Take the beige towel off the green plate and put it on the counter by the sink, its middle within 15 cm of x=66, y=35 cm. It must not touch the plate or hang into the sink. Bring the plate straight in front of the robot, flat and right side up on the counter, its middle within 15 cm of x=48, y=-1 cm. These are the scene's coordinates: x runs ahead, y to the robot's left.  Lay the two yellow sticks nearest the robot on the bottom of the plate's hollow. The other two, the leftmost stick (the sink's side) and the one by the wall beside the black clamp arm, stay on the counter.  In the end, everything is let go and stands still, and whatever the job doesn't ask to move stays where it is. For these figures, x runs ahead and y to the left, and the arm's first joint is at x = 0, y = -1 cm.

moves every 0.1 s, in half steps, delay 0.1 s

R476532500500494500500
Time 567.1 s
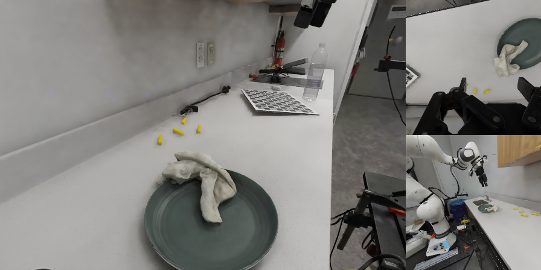C527 R546504350484597519436504423088e667440291

R455562499499486501500
R428600499499478501500
R409624498497472503500
R401636499497468503500
R397640498497466503500
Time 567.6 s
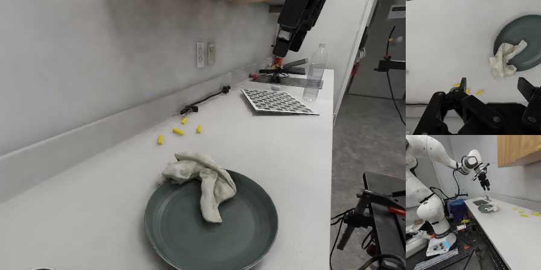C527 R537517350481597517443503418088e660438296

R395638499497466503500
R394636498497466503500
R394634498497468503500
R391632498497468503500
R397616500497470503500
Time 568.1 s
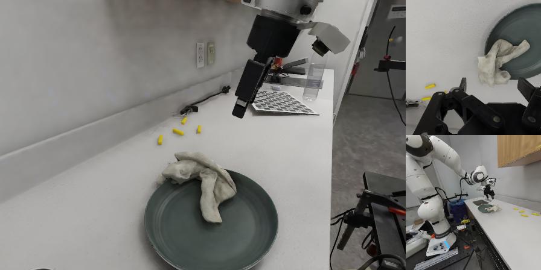C527 R520544350476596512460502408088e640437307

R402602503497472503500
R428564505499480501500
R452532505499488501500
R470504503500494500500
R482490502
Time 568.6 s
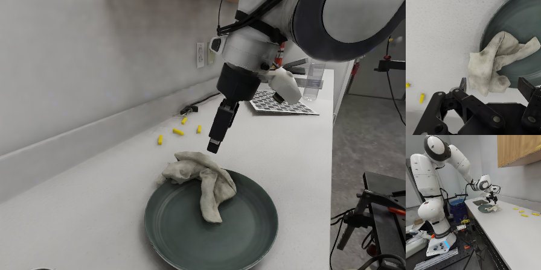C527 R508560350474596508472500404088e623441316

R486488501
R492490500
R494494500
hold
hold
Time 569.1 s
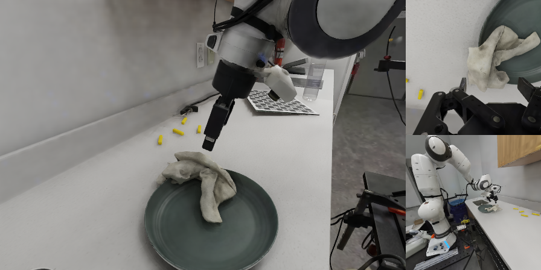C527 R506559350473596508473500404088e622441316

hold
hold
hold
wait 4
R489526509500496500500
R475554515501492501500
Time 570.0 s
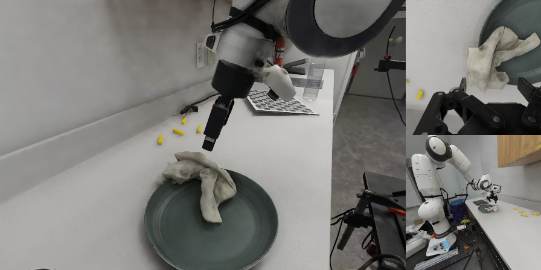C527 R506559350474596508473500404088e621442317

R468576517503492500500
R463588517501492501500
R464578513503494503500
R466564510
R472544507
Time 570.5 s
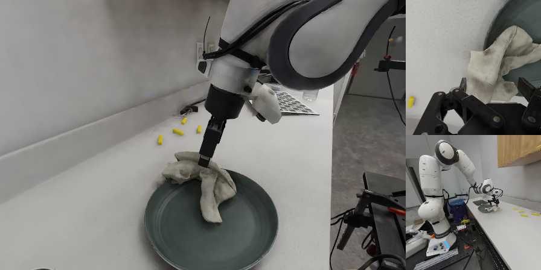C527 R503571352475597507478501403088e613446321

R478530504
R483516504
R487506502
R490500502
R490496502
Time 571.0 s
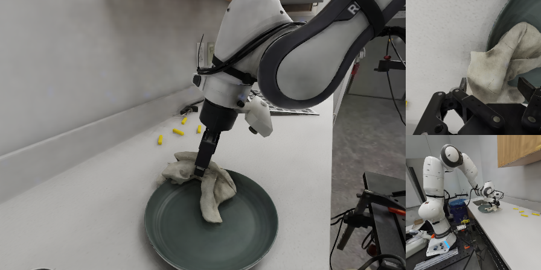C527 R501577353475597507479502402088e608449323

R492496500
R494498500
hold
hold
hold
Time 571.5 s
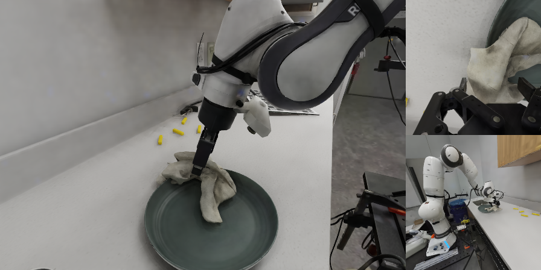C527 R499576353473596508479502402088e608449323

hold
hold
hold
hold
hold
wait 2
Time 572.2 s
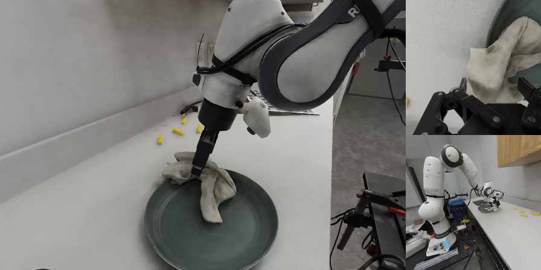C527 R499577353473596508478502402088e608449323

hold
hold
hold
R500498500500500500460
R500498500500500500460
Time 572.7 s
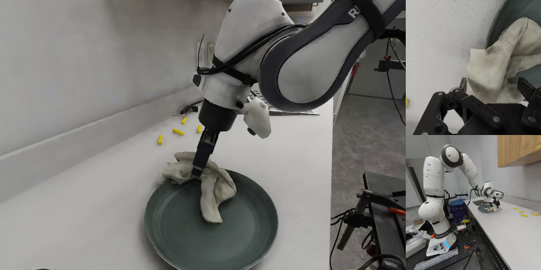C527 R499577353473596508478502402087e608449323

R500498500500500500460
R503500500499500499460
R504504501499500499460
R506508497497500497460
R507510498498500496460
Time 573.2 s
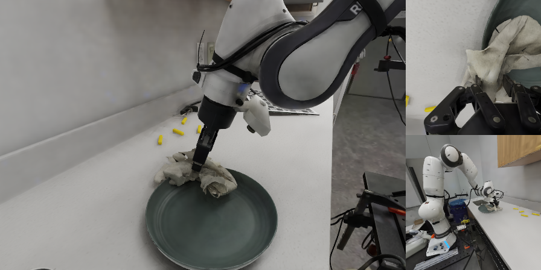C527 R498575353472596508478502402040e608449323

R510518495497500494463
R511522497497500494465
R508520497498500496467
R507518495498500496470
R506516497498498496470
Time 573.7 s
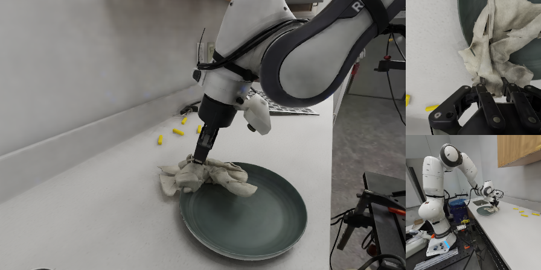C527 R499575353472596508478502403027e609448323

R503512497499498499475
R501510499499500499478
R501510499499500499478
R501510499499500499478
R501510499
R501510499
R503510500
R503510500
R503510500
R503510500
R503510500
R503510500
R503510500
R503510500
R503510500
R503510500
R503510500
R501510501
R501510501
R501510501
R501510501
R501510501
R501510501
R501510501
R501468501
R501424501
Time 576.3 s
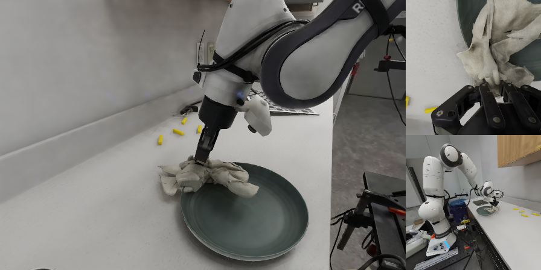C527 R499575353473596508478502402021e609448322

R490374496499504499490
R471326493499508501490
R423324478502514504490
R385344463500520506490
R348392447500522506490
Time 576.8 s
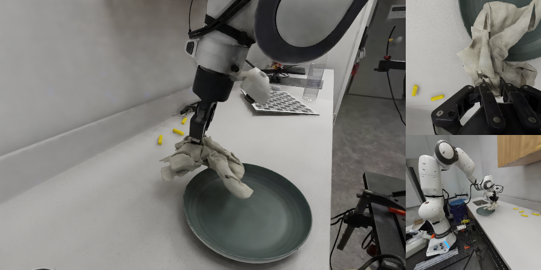C527 R496559351476597508474502404021e613446320

R323434444502524504490
R305466447502524504490
R294484453502524504490
R309528466502522504490
R328562475503522506490
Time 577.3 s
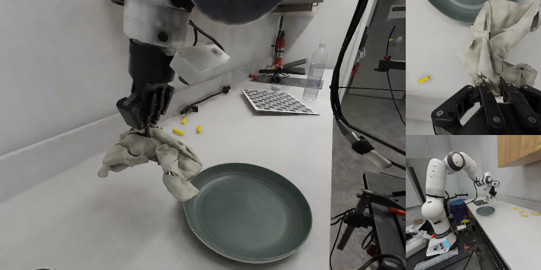C527 R471550339477597511461501408021e600454319

R374590490503516506490
R412600501503510506490
R440576510503504506490
R452546513505502510490
R459506512505502510490
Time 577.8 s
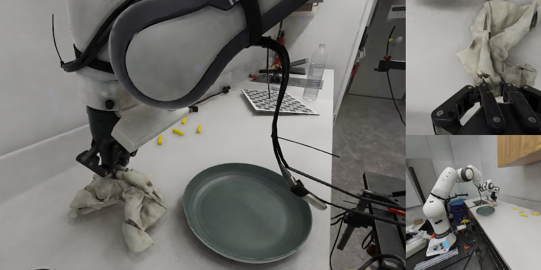C527 R457572335481597512454502411021e583471319

R464480507505502510490
R468468506505502510490
R469466504505502510490
R471466506505502510490
R471466506503500508490
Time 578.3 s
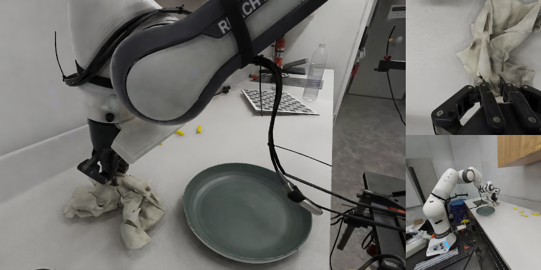C527 R455575336480597513454502411021e581474319

R475472504503500508490
R482480502
R490492502
hold
hold
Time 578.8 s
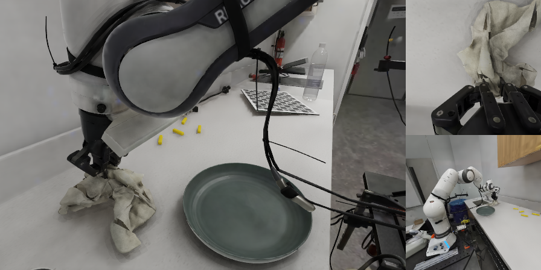C527 R452571336476596514454502411021e581474319

hold
hold
hold
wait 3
R503500500500500500540
R503500500500500500540
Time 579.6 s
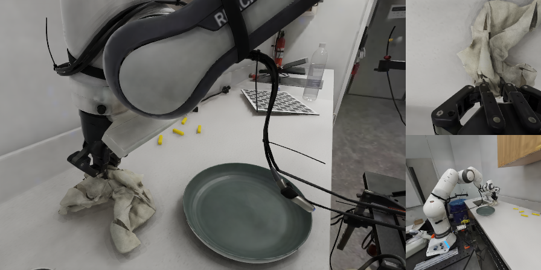C527 R452572337476596514454502411021e581474319

R503500500500500500540
R503500500499500499534
R503500500499500499525
R503500500499500499515
R503500500499500499505
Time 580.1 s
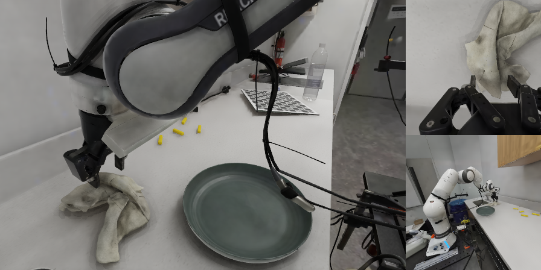C527 R452572337476596514454502411062e581474319

hold
hold
hold
hold
hold
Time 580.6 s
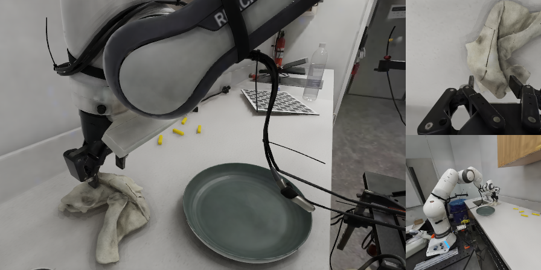C527 R452572337476596514454502411065e581474319

hold
hold
R511460491
R519422485
R553392486494500500500
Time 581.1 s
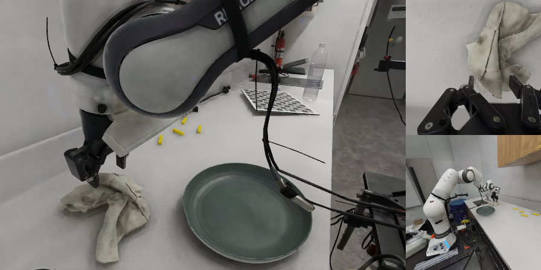C527 R452571337476596514454502411065e582473319

R587374490492502500500
R635414507483504501500
R672462522477504498500
R695504532473504500500
R701526538473506503500
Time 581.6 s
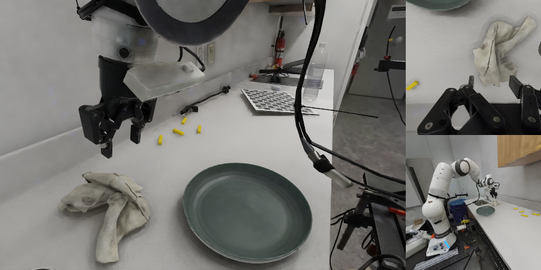C527 R465555337477597506450493413065e594459320

R703532536475506504500
R700530533475506504500
R697524531476506505500
R694520534478508507500
R691518537478508507500
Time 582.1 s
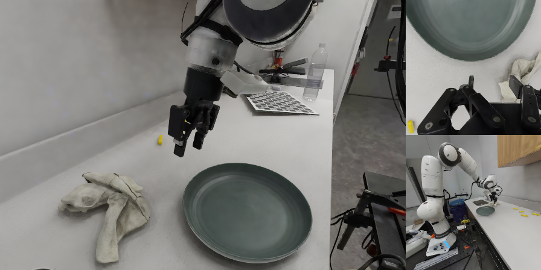C527 R497562345477596486446476419065e612447322

R690520538478508507500
R687520538478508507500
R687520535478508504500
R669516532480508504500
R650510529483508504500
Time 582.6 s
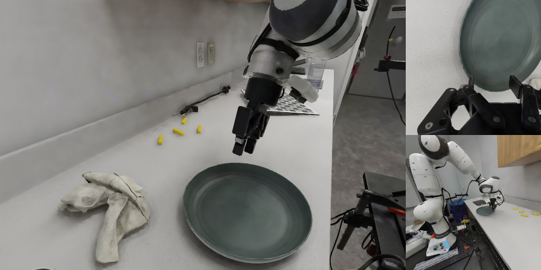C527 R528568352473592471443460428065e626441320

R601502517490504505500
R560494506
R530490497
R515490495
R514490497
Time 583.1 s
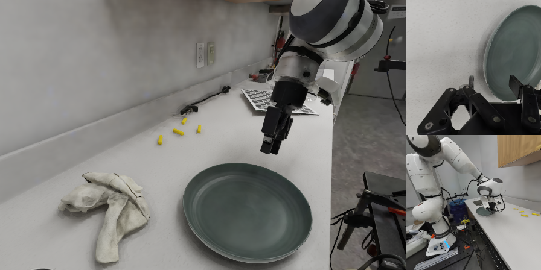C527 R542570356472589465442455432065e632439318

R513492498
R513492498
R510494501
R506496503
R504500504
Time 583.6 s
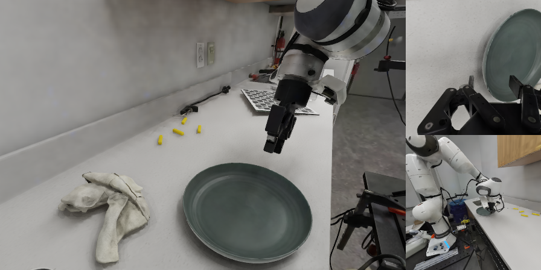C527 R543569355471589465442455432065e633438316

R500502503
R497504503
R496504502
R496504502
R496504502
R496504502
R496504502
R496504502
R497504503
R497504503
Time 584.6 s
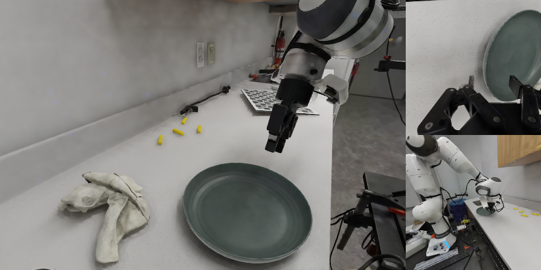C527 R544569355471589466442455432065e634438316

R497504503
R497502503
hold
R496498502
R496498502
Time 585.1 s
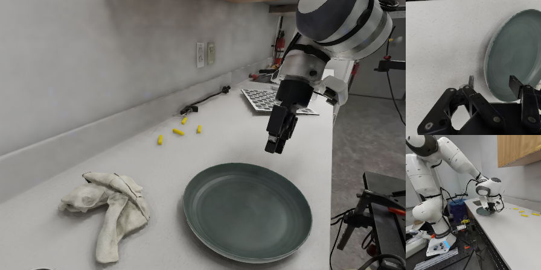C527 R544569355471589466442455432065e634438316

R496498502
hold
hold
hold
hold
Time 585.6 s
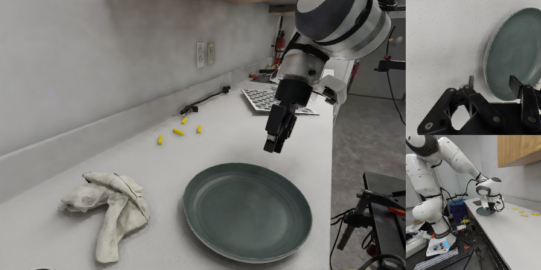C527 R543569355471589466442455432065e633438317

hold
R497528486499500499470
R492556476499500499470
R489570471500500500473
R490576469501500499483
R496564475501500499494
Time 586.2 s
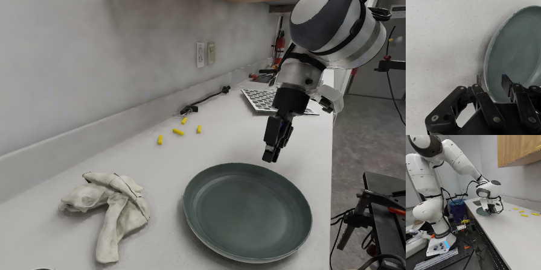C527 R542575353471589465442455432038e630439319

R498548482
R499526489
R503512494
hold
hold
